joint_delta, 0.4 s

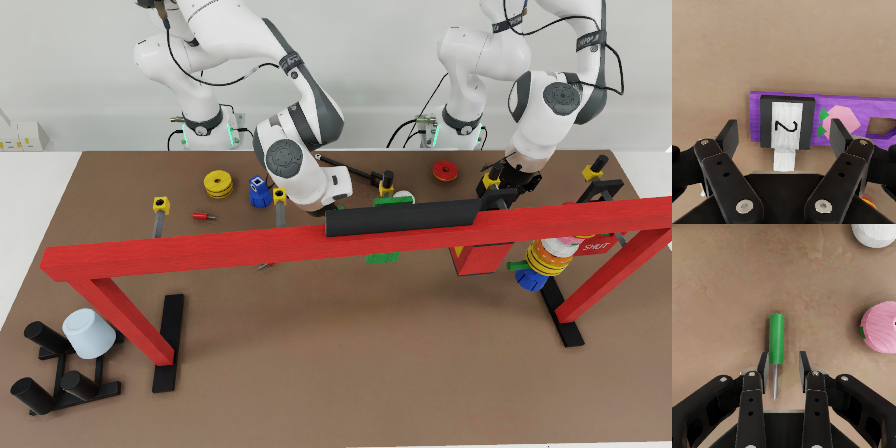R joints 23 18 11 -116 25 126 -123, 415 -17 34, -32 27 -91, 61 79 2, 34. L joints -32 -17 28 -151 11 130 163, 389 409 55, -8 1 -100, 13 -99 -2, 77. Camera 1047 -42 876, -58 3 -81, 3 100 2

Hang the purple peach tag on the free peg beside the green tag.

R496480495499494470516501 L420484584502525496512499
